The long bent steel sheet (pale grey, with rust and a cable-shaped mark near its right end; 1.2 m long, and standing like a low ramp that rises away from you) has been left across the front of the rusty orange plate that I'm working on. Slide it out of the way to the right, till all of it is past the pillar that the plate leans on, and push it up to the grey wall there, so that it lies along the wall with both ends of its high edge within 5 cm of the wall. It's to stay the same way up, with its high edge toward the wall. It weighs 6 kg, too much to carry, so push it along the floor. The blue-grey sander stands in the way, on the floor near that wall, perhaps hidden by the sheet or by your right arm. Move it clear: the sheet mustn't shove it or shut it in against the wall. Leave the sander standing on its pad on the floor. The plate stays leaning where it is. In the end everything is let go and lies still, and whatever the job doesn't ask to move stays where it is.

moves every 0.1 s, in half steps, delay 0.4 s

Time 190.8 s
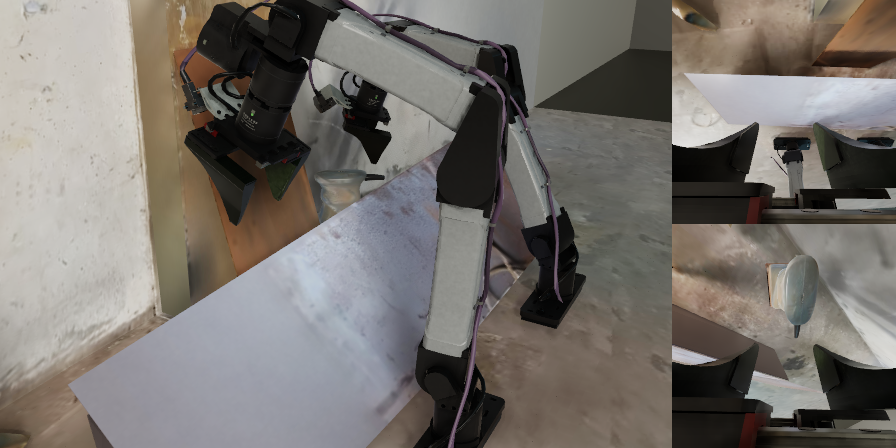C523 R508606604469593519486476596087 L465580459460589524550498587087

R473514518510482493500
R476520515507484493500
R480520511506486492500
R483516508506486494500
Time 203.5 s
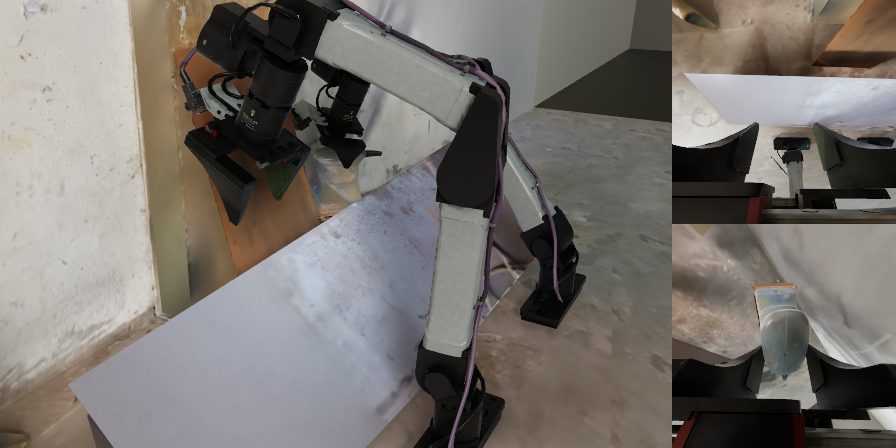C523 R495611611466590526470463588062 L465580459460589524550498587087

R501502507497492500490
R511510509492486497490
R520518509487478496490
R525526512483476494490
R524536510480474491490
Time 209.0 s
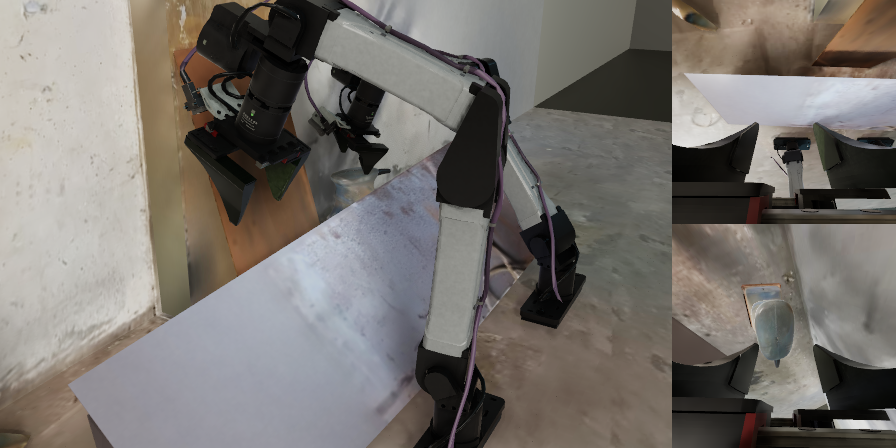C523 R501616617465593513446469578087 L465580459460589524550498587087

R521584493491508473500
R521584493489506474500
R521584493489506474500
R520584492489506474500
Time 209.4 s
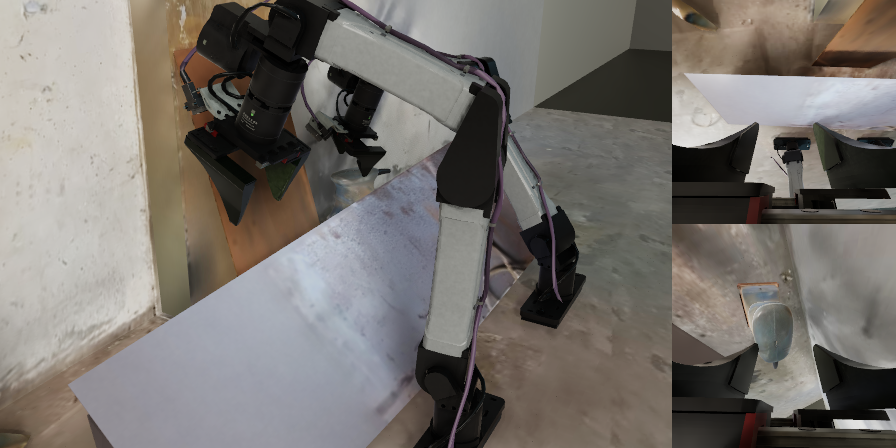C523 R501617617466593515446468577087 L465580459460589524550498587087

R520584492489506474500
R521584493489506474500
R520584495489506474500
R520584492489506474500
R520584492489506474500
R520584492489506474500
R500500500500500500500
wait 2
R503518500
R503540500494500491500
R503548497492500489500
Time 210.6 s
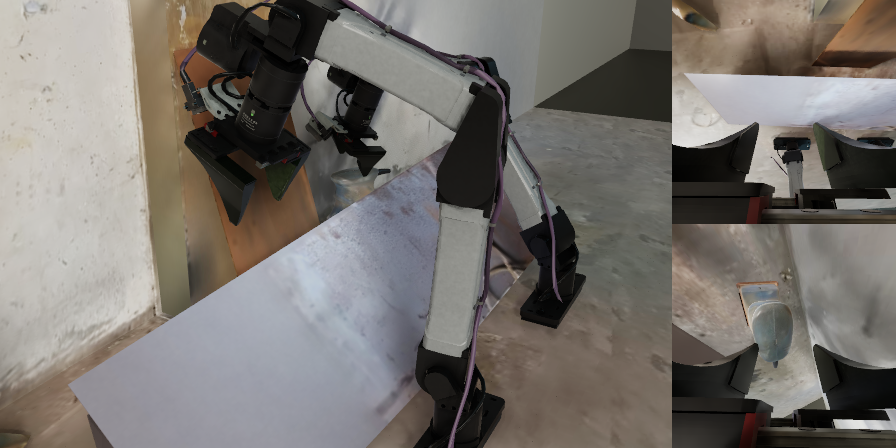C523 R501615617465592516446466577087 L465580459460589524550498587087

R504548499492500489500
R514560492485502479500
R523572486481504469500
R531590481475506460500
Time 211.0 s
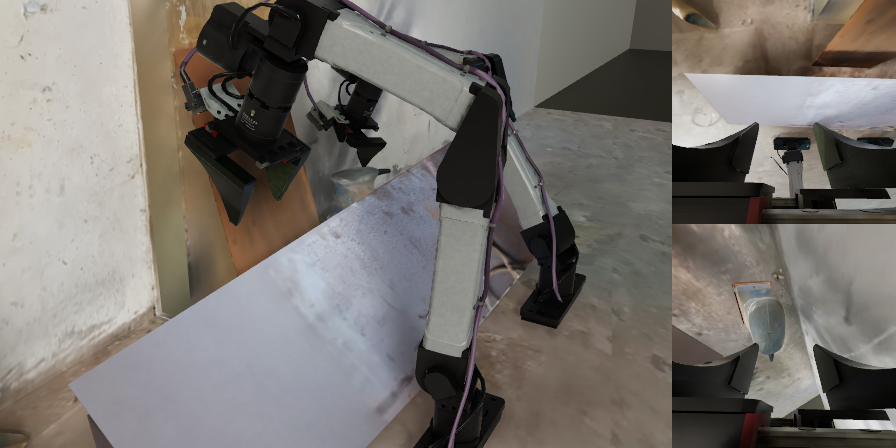C523 R501611617462590519447462576087 L465580459460589524550498587087

R541624474468508450500
R537642472468508450500
R530640474474506459500
R524614476479504467500
R520608481482504473500
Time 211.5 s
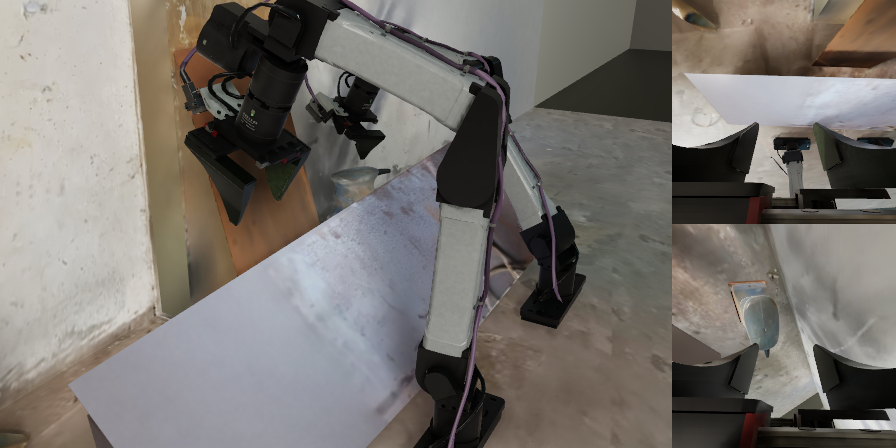C523 R500609618464591519447463577087 L465580459460589524550498587087

R513596487486504477500
R510596490488504479500
R509586492488504481500
R509586492488504481500
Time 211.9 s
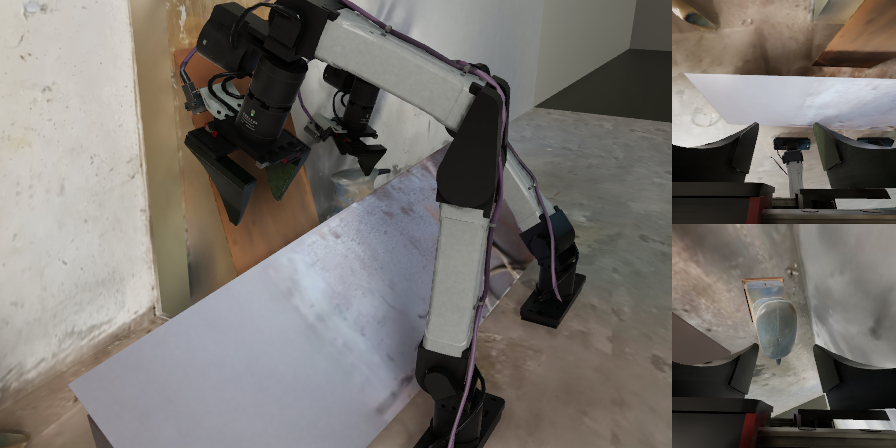C523 R502617616473595513445473579087 L465580459460589524550498587087

R510588490488504481500
R510594490488504481500
R511596489486502480500
R509590489488502481500
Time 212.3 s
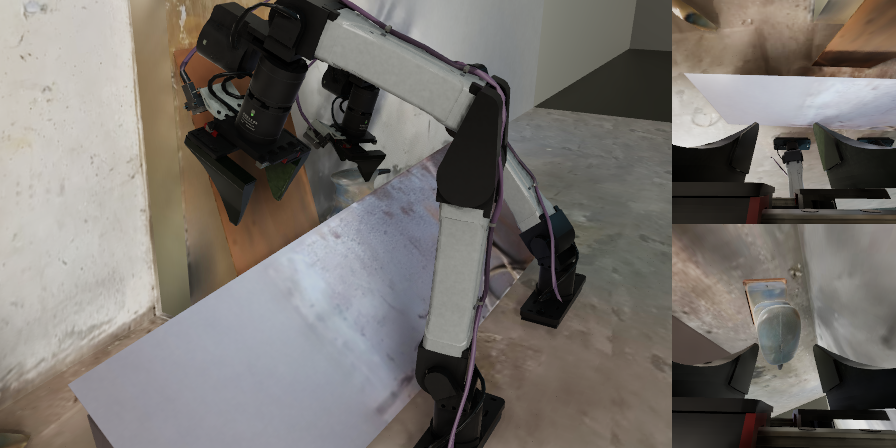C523 R502620616473595513445474579087 L465580459460589524550498587087

R509582489489502483500
R513582487489502480500
R514578486489502480500
R514572486488502481500
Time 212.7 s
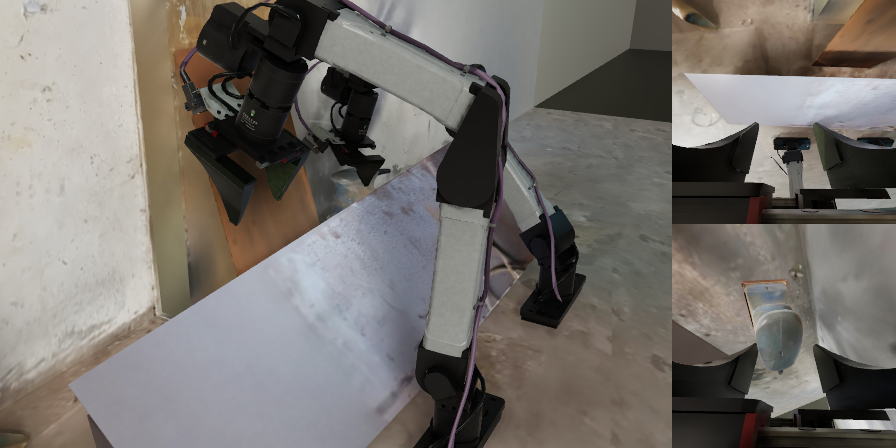C523 R501623616473596513445474580087 L465580459460589524550498587087

R514572486488502481500
R514572486488502481500
R516572488489502480500
R516572488488502481500
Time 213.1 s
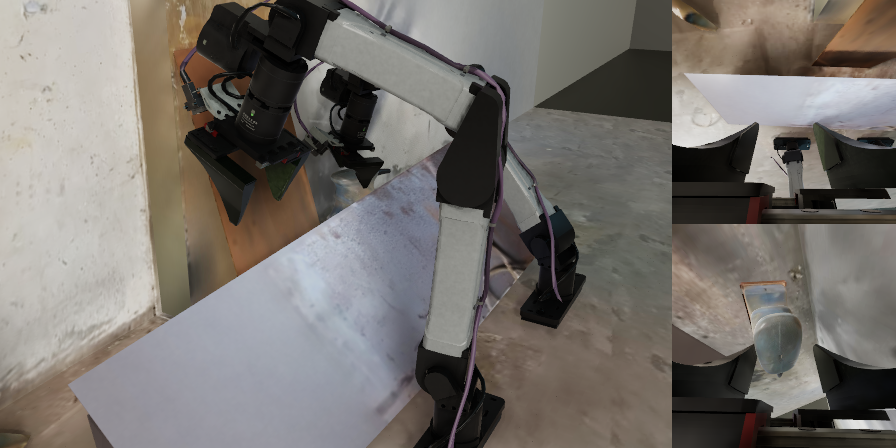C523 R501624616474596513445474580087 L465580459460589524550498587087

R513568487488502481500
R513568487489502483500
R514566489489502483500
R514566489489504483500
R513564490489504483500
R513564490489502483500
R511562489489502483500
R511562489489502483500
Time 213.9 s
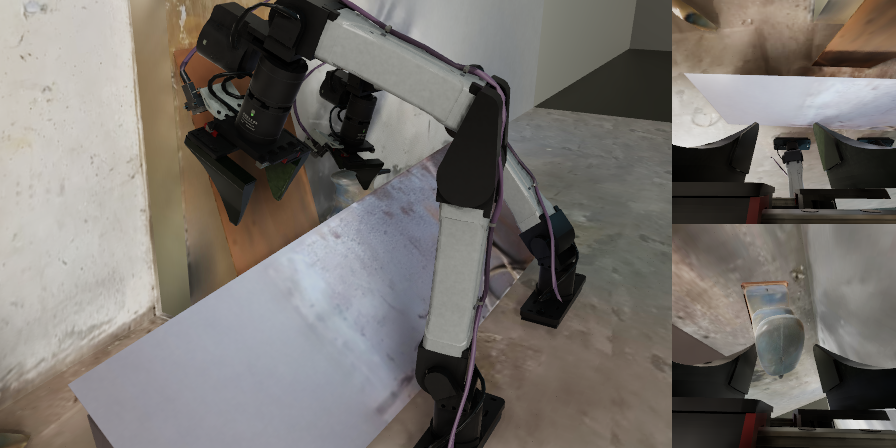C523 R501625616474596512445475580087 L465580459460589524550498587087

R513562490489502483500
R513562490489502483500
R513562490490502484500
R513562490489502483500
R513562490489502483500
R513562490489502483500
R513560490490502484500
R513560490490502484500
R511554489490502484500
R511548489492502486500
R511548489490502487500
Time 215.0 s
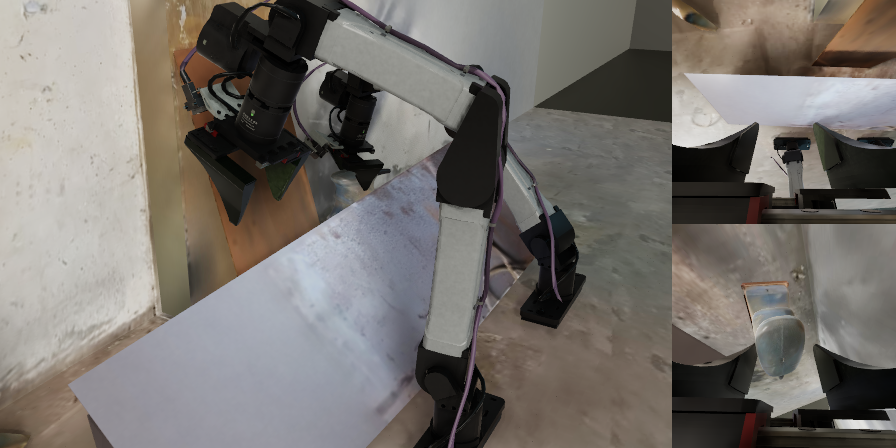C523 R501626616475596512445476580087 L465580459460589524550498587087

R513544490490502487500
R513544490492502489500
R513544490492502489500
R513544490492502489500
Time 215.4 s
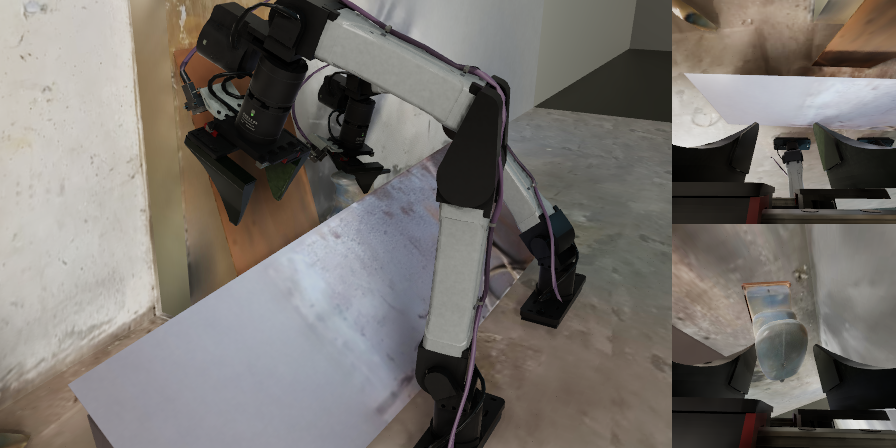C523 R501627616476596512445477580087 L465580459460589524550498587087

R511542492492502489500
R511540492492502489500
R510538493493502490500
R510534493493500490500
R510532493493500490500
